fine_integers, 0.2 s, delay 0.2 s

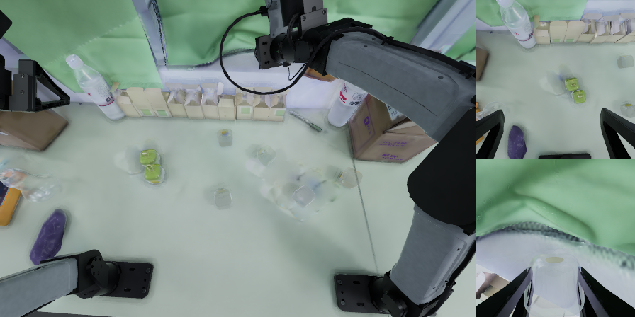R 543 -39 194, 73 34 -59, 40 -92 -3, 45. L 270 350 303, 47 -2 -88, -1 -100 2, 98. Camera 51 1 548, 45 4 -89, 5 -100 -2
54316,-3930,19441,-25708,-5137,-13019,4482,26999,35002,30328,30255,-97,7640,9820

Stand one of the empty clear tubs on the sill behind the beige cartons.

56204,-5022,17492,-26066,-4763,-13264,3836,27001,34999,30337,30252,-98,7645,9820
